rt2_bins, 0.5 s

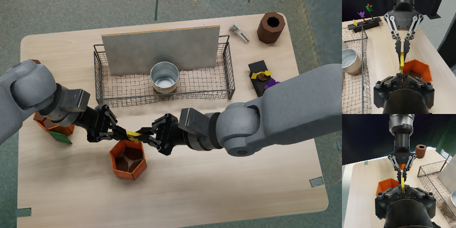R 385 100 127, 24 73 -64, 95 -32 0, 8. L 391 122 87, -19 -59 -78, -95 31 0, 4. Camera 100 46 1077, 33 -4 -94, -11 -99 0

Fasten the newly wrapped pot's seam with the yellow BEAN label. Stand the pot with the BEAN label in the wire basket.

0 128 128 120 128 128 128 255 128 128 128 128 128 128 255
